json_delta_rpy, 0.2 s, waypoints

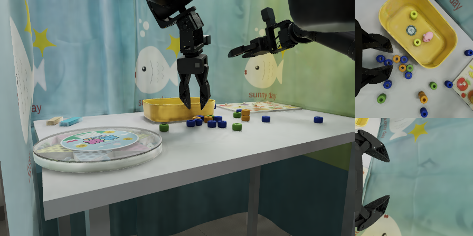R 591 -225 219, 94 15 -29, 16 -99 -1, 92. L 377 121 58, 16 -20 -97, -80 -60 -1, 36. Camera -363 626 194, 84 -50 -19, -51 -86 0

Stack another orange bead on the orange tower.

{"left": {"position": {"x": 0.1, "y": 0.5, "z": -4.6}, "rotation": {"roll": 0.4, "pitch": 0.0, "yaw": -0.9}, "grip": 0.40}}
